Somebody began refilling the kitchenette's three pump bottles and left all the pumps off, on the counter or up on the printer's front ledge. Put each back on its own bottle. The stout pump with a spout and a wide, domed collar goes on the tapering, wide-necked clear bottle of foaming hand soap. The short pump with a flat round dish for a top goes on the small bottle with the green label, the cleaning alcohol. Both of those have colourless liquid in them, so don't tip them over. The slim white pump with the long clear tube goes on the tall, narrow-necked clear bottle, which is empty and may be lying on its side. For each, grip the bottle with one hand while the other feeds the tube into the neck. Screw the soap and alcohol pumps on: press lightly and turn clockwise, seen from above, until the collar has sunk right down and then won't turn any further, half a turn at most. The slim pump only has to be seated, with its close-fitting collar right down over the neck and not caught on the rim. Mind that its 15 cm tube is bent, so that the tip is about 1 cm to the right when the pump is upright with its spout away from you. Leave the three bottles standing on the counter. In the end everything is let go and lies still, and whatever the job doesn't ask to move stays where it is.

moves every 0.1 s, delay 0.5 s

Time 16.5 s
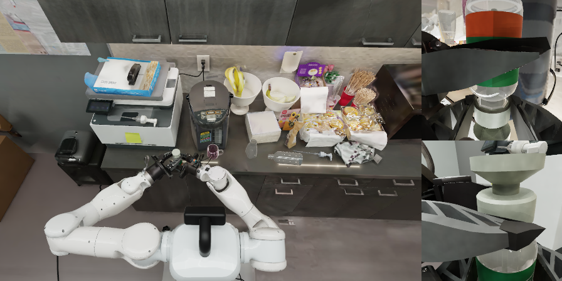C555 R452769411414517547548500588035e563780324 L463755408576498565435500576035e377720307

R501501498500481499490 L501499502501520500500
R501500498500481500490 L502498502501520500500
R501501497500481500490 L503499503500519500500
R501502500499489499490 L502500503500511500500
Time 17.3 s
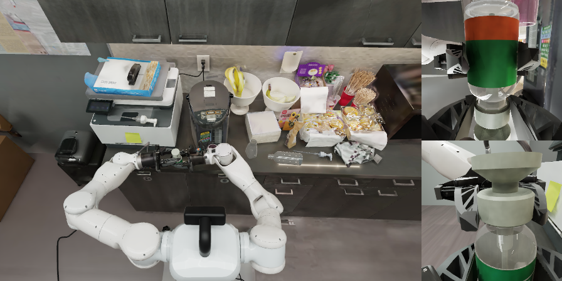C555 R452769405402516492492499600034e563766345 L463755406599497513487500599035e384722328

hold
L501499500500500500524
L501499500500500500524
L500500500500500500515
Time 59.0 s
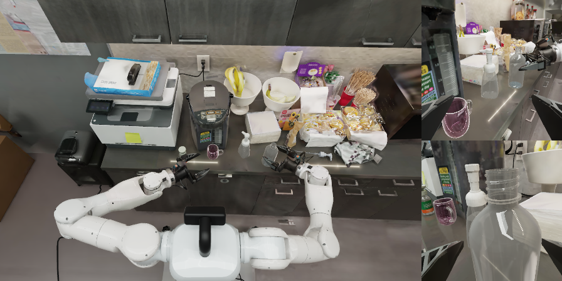C555 R578777425427518565567503574086e608756304 L493758398583517553554500416086e380720320

R532505486495498477460 L543512503502499496500
R530500492495496473464 L543513503502499497500
R530502494494496474483 L543511503502499497500
R530502500495496474494 L543510503501499497500
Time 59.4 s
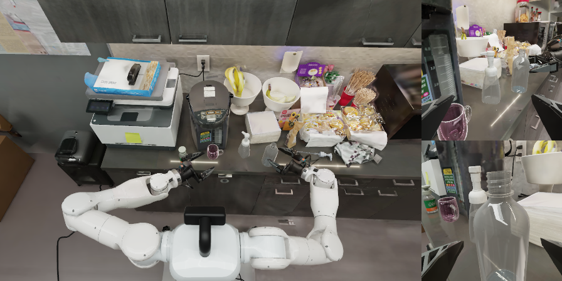C555 R585777419426518565566502575086e610753301 L501759401581514557558500418086e384722328

R530502505495496474500 L543510504501499497500
R532502508495496474500 L543510504502499497500
R533500510495496474500 L543510504502499498500
R534500512495496475500 L543510503501498498500
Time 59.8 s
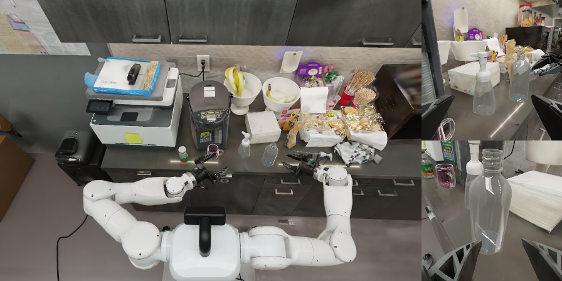C555 R597779414432540562564490576044e615743299 L514764403579509560560500420086e393728341

R534501513495497475500 L542508503501498498500
R536502513496497475500 L543509502501498498500
R536503512495496475500 L543508503
R540503512494496475500 L544508501501498499500
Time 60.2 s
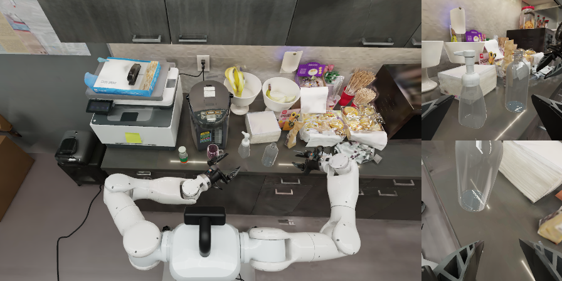C555 R612781415454572552550473582038e617735305 L532768405577504563563500423086e409736353

R542501514495496475500e492490525 L542508503501497499500e544519502
R545501515495497475500e491489525 L543508503501498499500
R547502515494497474500 L541508506500497499500
R533507513495498481500 L532504506
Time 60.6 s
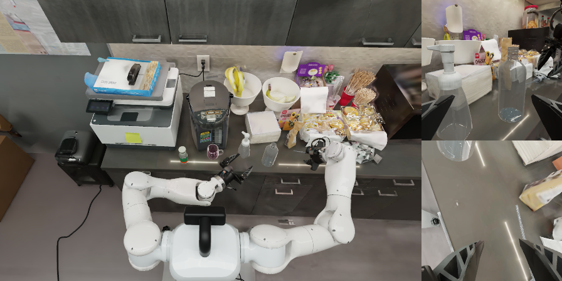C555 R628783419483588543533464587038e615734315 L547773407575502566566500425086e425743358

R521511510497499487500 L523502505
R510509505498499494500 L510500504
R502504501 L504499501
hold
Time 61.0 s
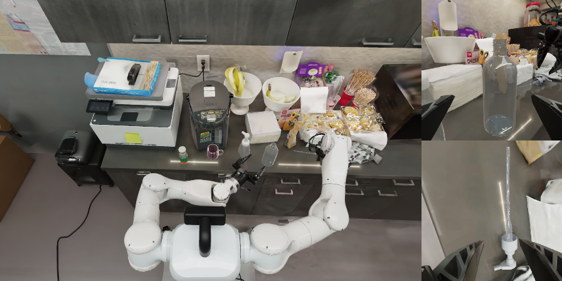C555 R644783423511593536516462591038e612732324 L561776409572501569569500428086e440749359

hold
hold
R503509504500504499500 L510503512500498500500
R505518508500507498500 L519506524500496500500
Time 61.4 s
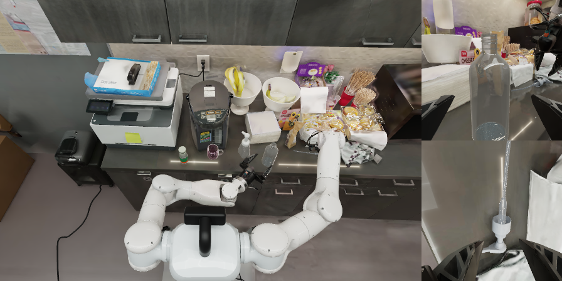C555 R654787427529590532506465594038e608732331 L570777411571500570570500429086e449751359

R502522509500507499500 L522505525500497499500
R504519506500504500500 L524502523
R506517505 L524500525
R506515504 L523498524
R504511503 L521498520
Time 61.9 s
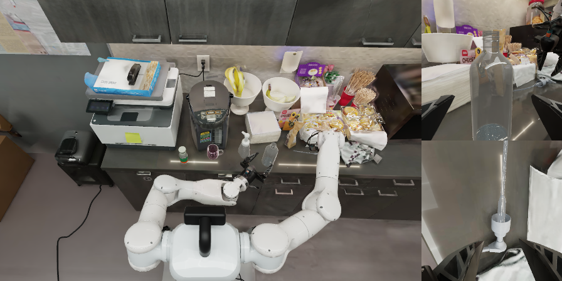C555 R655789428531590531509465593038e607732333 L572778415570501572572500430086e453752358

R504509502 L519499517
R502505501500500500478 L511498509501499500460
R500502500500500500478 L504498502500499500460
R500500500500500500487 L501500499500500500465
